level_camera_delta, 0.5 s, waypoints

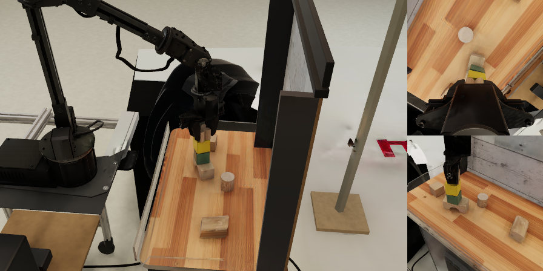R 0 504 670, 1 100 -1, -85 1 -52, 28. Camera 613, 0 61 79, 100 -1 0

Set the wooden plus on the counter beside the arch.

R505483502500501500482
